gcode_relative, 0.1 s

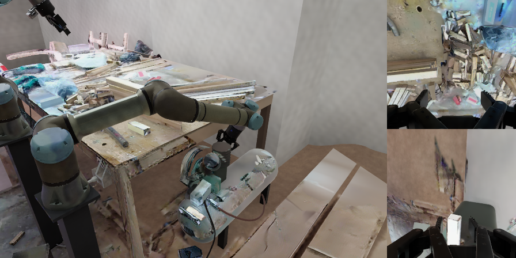R 810 -342 -160, -26 37 -89, 3 -92 -39, 47. L 374 370 430, 49 1 -87, 1 100 2, 88. Camera -199 -1113 649, 63 61 -48, 70 -72 0

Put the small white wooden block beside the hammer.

T1 G91 G1 X-1.1 Y1.4 Z-3.5 A0.0 B0.0 C0.0 S46.7
